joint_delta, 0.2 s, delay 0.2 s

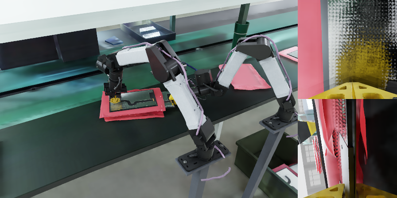R joints 42 126 52 56 -23 83, 339 163 33, 38 87 -30, -13 -27 -95, 8. L joints 24 129 107 -58 0 40, 437 426 48, 16 8 -98, -27 -96 -12, 0. Camera -418 687 693, 72 -38 -59, -46 -89 0

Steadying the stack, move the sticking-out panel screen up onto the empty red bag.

R488475451524496498492 L500510493502506498500
